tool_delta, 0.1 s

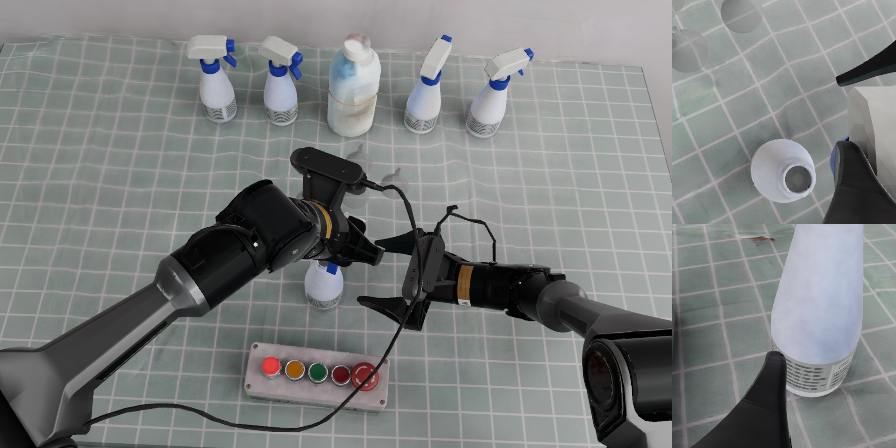R 79 772 306, -88 39 26, 30 4 95, 83. L 28 644 306, 34 86 38, 87 -14 -47, 26. Camera 861, 3 90 44, 100 -3 0

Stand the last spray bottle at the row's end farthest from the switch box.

R492494512505496495499 L491488492507502501488
